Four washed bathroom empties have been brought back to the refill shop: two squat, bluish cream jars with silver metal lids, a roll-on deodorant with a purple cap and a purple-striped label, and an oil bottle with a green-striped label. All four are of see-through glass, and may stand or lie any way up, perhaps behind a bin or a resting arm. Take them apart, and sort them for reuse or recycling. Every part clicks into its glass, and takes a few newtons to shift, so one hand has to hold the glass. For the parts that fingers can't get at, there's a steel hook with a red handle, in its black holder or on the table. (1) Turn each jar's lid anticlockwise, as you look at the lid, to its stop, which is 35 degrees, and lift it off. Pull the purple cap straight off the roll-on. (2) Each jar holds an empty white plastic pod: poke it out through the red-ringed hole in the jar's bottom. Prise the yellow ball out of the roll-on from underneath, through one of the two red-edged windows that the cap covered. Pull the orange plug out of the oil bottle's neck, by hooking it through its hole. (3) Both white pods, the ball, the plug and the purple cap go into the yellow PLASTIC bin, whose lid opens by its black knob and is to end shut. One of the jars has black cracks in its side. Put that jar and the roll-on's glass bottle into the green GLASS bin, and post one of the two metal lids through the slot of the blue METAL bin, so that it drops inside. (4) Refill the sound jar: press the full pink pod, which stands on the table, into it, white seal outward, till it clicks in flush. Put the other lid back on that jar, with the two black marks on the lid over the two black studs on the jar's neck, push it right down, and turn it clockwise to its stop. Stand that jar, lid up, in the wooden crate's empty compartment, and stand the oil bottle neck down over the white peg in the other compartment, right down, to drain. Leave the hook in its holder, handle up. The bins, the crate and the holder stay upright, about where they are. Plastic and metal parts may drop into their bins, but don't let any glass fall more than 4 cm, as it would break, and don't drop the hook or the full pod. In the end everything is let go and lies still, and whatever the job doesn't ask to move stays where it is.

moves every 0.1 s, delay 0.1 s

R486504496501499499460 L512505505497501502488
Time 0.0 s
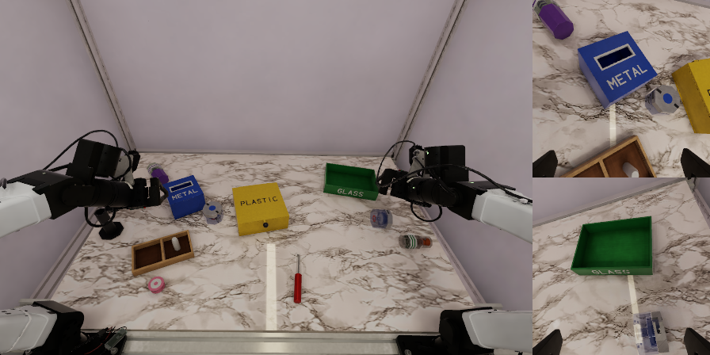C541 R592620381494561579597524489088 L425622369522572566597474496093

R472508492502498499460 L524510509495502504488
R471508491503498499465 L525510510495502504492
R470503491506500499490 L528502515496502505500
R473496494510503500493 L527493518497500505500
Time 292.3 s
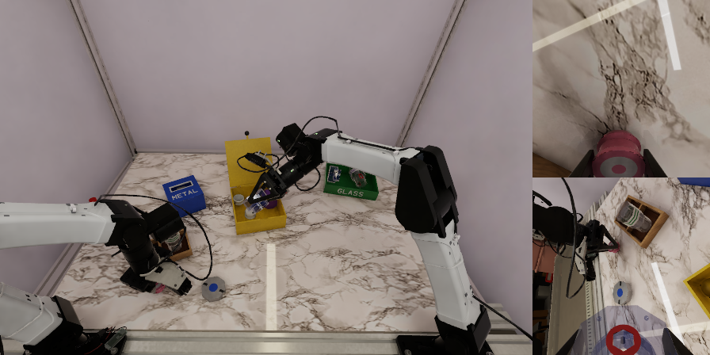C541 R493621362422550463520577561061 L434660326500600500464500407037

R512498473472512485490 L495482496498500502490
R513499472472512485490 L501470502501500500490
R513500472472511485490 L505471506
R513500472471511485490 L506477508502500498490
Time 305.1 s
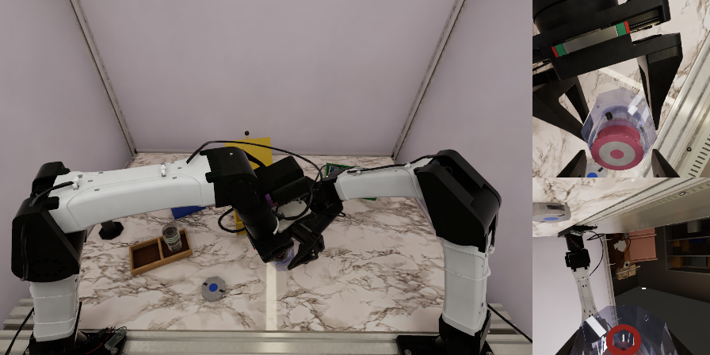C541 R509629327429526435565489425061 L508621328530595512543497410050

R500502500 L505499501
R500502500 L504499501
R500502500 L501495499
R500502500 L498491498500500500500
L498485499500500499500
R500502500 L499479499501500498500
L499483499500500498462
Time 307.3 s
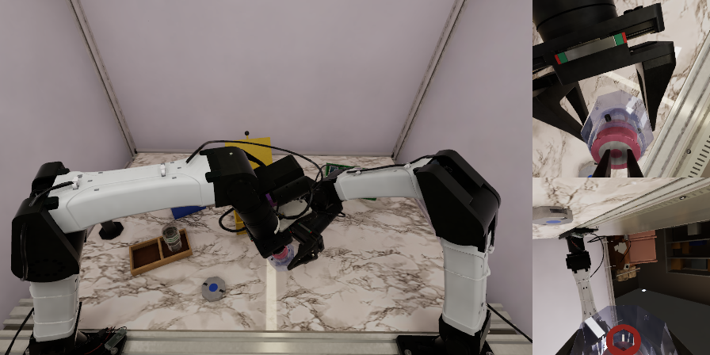C541 R509630327429528435565489424061 L509621328532594512543497410013

R500498499 L507516500
R500497499 L505517499500500500500
R500496499 L505514500
R499495500 L504512500
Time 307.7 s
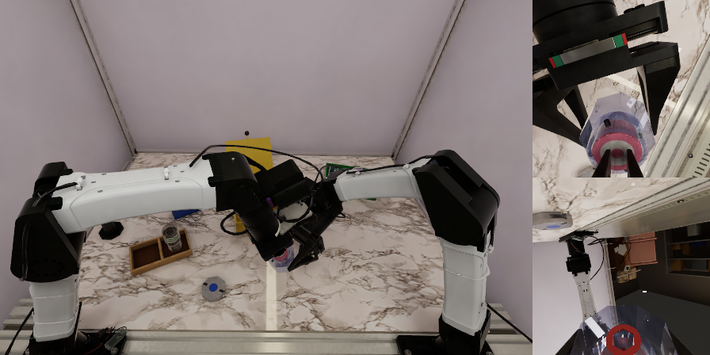C541 R509631327429528435564488424061 L510623328533594512543497410013

R499494500 L504512500
R499494500 L504512500
R499494500 L504511500
R499494500 L504512500
R499495500 L504511500
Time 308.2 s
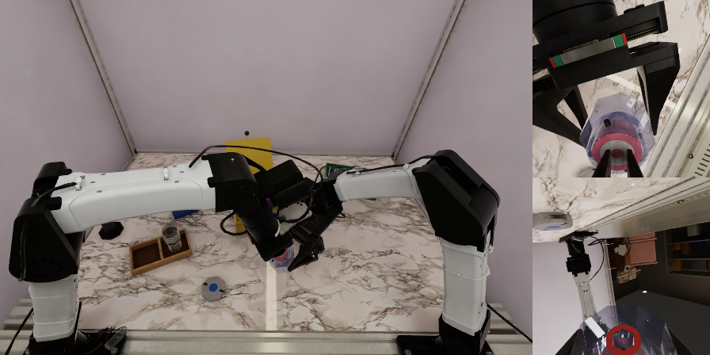C541 R509631327429528435564488424061 L510623328533594512543497410013

R499495500 L504511501
R499494500 L503511501
R499495500 L503511501
R499495500 L503511501
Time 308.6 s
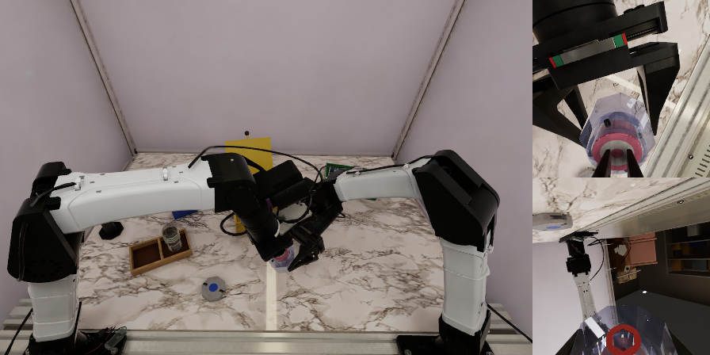C541 R509631327429528435564488424061 L510623328533593512543497410013

R499495500 L503511501
R499495500 L503511502
R499495500 L496503500499499503538
R499495500 L489494499498499505538
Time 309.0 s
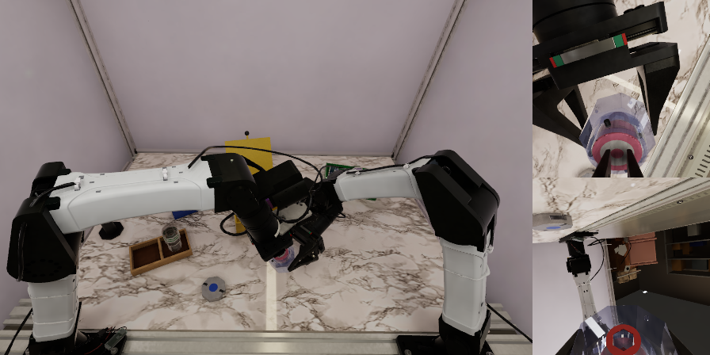C541 R509631327429528435564488425061 L510623329533593513543497410037

R499496500 L486486497498500506525
R498497501 L485478494497500505500
R500502501 L488471495498500503500
R501507502505500496490 L493467497499500500500
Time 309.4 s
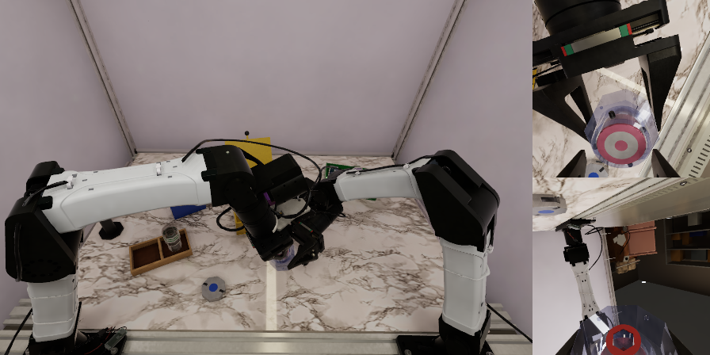C541 R509628326428521434565488425061 L508618328532594513543498410050

R501509502505500495490 L496475498
R501509502505500495490 L496487498
R501509502505500495490 L495499498498500503500
R501508501505500496490 L496501498498500503500
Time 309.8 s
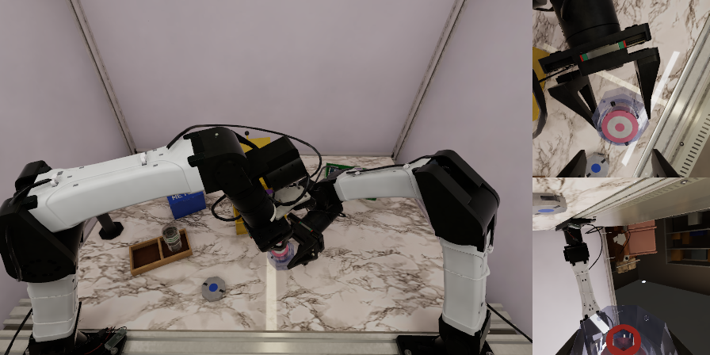C541 R509629327428523434565488425061 L507611328533593514543498410050

R501506501504500497490 L498500499
R501504500503500498490
hold
hold
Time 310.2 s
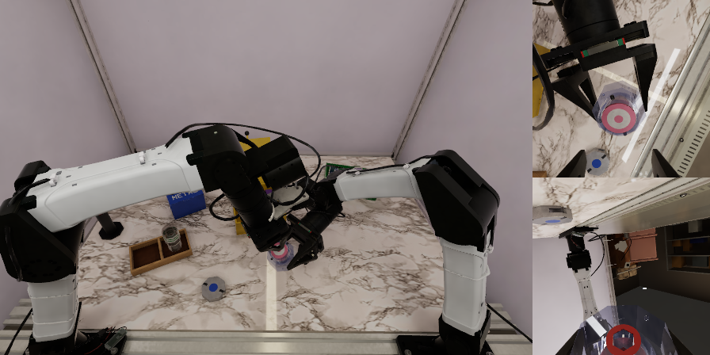C541 R509630327429527435564488424061 L507610328533593513543498410050

R501499499 L500504500
R501500498 L500503500
R501501498
hold
